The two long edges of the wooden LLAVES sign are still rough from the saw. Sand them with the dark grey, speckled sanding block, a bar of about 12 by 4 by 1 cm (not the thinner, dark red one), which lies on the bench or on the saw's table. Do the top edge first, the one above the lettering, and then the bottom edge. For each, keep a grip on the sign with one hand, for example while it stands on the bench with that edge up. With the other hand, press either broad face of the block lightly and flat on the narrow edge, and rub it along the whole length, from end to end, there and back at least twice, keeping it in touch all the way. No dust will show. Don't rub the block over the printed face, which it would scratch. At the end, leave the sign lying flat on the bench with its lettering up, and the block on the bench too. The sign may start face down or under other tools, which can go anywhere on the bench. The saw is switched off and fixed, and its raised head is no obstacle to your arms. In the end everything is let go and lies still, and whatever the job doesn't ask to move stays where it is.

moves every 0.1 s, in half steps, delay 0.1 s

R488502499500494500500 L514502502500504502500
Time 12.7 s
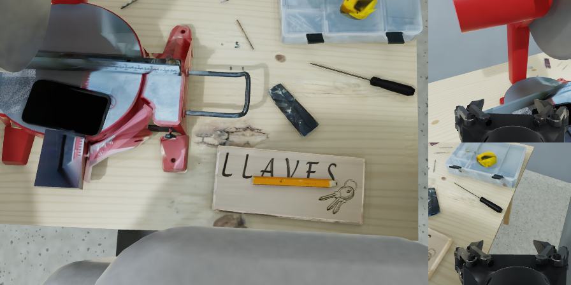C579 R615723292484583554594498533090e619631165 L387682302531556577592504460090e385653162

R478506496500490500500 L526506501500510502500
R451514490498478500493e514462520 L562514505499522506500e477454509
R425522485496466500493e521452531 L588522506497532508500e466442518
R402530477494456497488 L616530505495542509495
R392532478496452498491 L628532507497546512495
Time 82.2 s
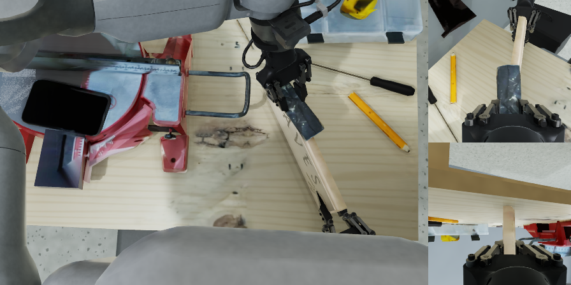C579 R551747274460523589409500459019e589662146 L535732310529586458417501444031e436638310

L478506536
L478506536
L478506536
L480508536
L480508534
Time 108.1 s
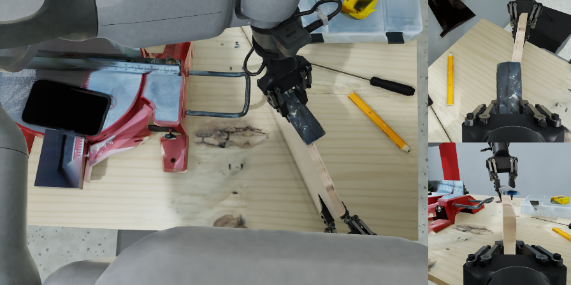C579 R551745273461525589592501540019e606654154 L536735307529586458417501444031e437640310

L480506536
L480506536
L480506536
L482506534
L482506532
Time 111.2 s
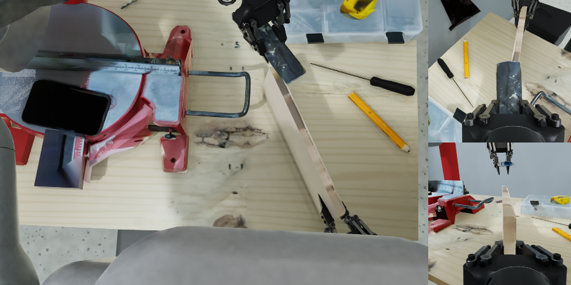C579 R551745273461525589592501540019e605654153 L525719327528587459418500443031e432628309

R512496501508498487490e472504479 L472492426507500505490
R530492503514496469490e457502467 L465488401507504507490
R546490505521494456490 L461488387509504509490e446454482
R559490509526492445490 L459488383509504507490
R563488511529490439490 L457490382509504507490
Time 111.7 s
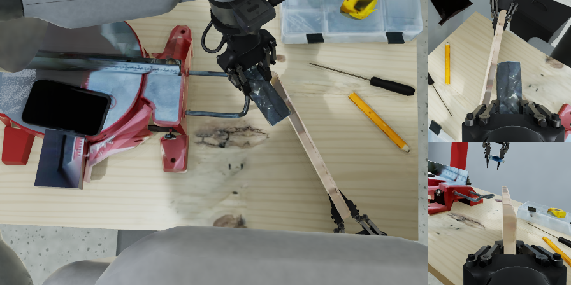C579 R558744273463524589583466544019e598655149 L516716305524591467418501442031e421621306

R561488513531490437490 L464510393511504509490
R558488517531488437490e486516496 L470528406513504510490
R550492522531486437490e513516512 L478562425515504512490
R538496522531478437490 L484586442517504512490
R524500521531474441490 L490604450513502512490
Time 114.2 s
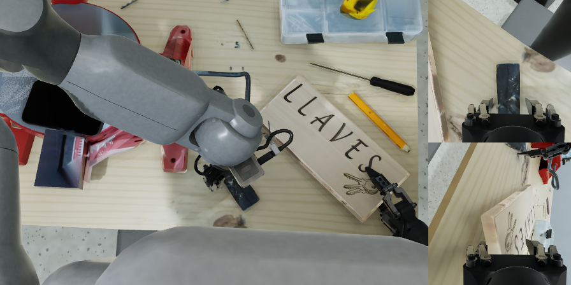C579 R573751281458550576476413543065e607652155 L509760280509599487417500444060e433637310

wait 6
R502502496 L500494500
R505502491 L500488500
R515502478 L500470500
R522502468 L500458500
R529504457 L498436502498500498500
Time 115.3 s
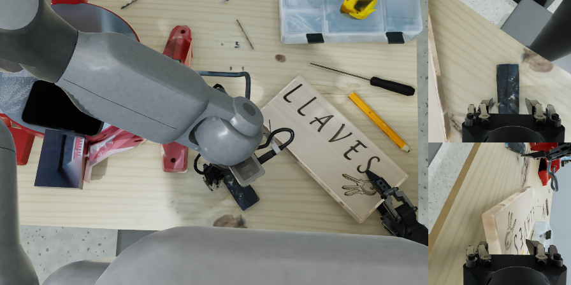C579 R575751278457549576476413543065e607649154 L509755281509599487417500444060e430633309

R530502451 L494418501496500498500
R534486448 L485404510491496493500
R536466446 L476400517487492488500
R534448448 L467410526485490486500
R530440447e480416482 L467420522483492486500
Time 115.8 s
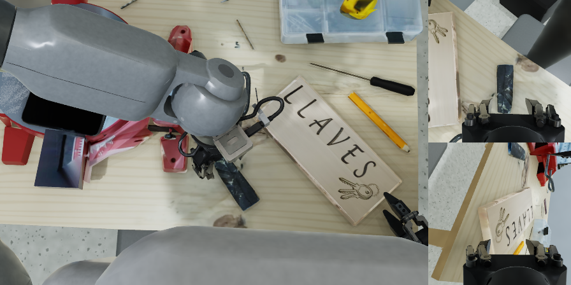C579 R581744266457549576477413543065e604638150 L504733283516596478420500440060e417621305

R523452460e481436486 L474446517489492491500e439468469
R517470472 L486466515493494493500e466476480
R510486487 L494484503
R507496493 L496496504
R502500496
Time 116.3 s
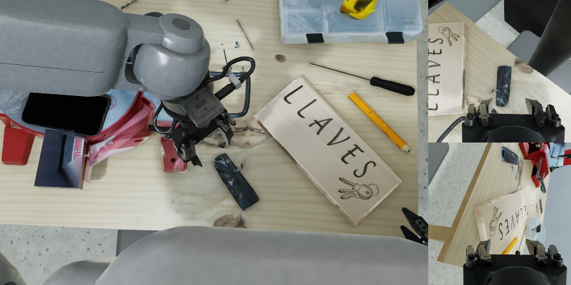C579 R584736261458550576476413543065e601628148 L500725286522594473423500437060e405616299

hold
hold
R502502498
hold
hold
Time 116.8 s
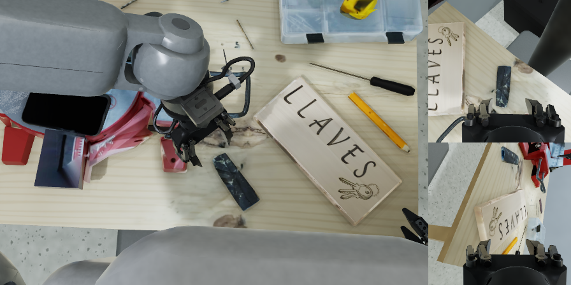C579 R584736261458550576476413544065e601628148 L500725286522594473423500437060e405616299

hold
hold
hold
hold
hold
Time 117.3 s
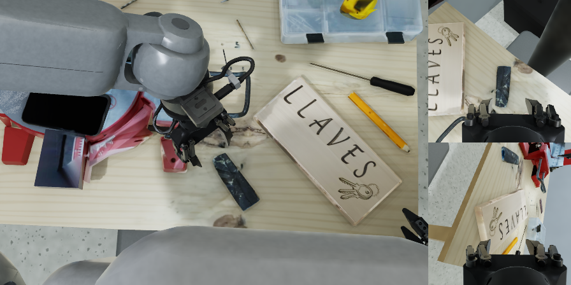C579 R584736261458550576476413544065e601628148 L500725286522594473423500437060e405616299

hold
hold
hold
hold
hold
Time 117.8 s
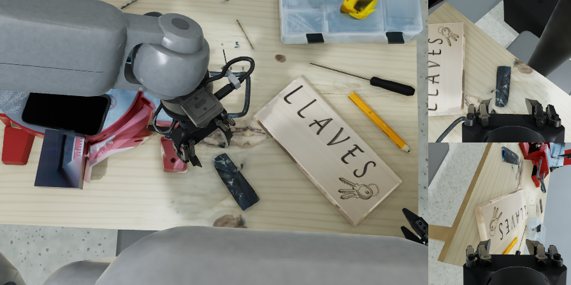C579 R584736261458550576476413544065e601628148 L500725286522594473423500437060e405616299

done
